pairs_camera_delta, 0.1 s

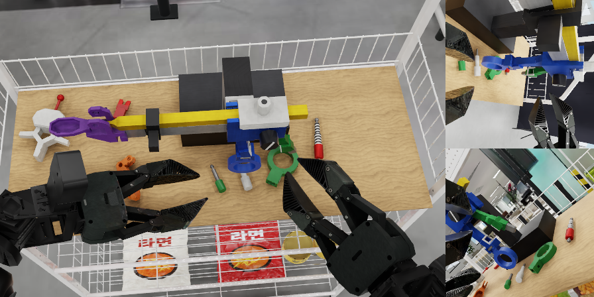R 96 30 663, -53 -67 52, -52 74 42, 23. L -38 59 741, 89 -14 44, 33 85 -41, 35. Camera 774, 0 -43 -90

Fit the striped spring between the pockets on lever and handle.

R: position x=+9 y=-3 z=+4 rotation rx=+0.7 ry=+4.2 rz=-8.7 grip=-1 | L: position x=+0 y=+0 z=+0 rotation rx=+0.0 ry=-0.1 rz=+0.0 grip=+1
